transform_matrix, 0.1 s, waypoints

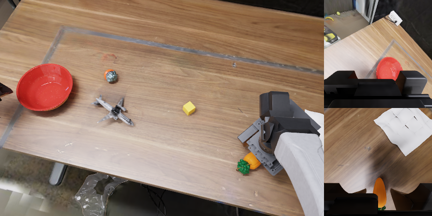R 433 -196 26, 28 -23 -93, -65 -76 -1, 74. L 422 501 105, 69 11 -72, 54 -74 40, 40. Camera 155 3 751, 45 10 -89, 22 -98 0
right matrix: 0.704 -0.654 0.275 0.433 -0.612 -0.756 -0.231 -0.196 0.359 -0.006 -0.933 0.026; gripper: 0.074
left matrix: 0.484 0.539 0.689 0.422 0.665 -0.739 0.111 0.501 0.569 0.405 -0.716 0.105; gripper: 0.040

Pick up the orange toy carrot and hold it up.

right matrix: 0.722 -0.645 0.251 0.432 -0.607 -0.764 -0.220 -0.198 0.334 0.007 -0.943 0.021
left matrix: 0.471 0.531 0.704 0.422 0.660 -0.742 0.118 0.503 0.585 0.409 -0.700 0.119; gripper: 0.041
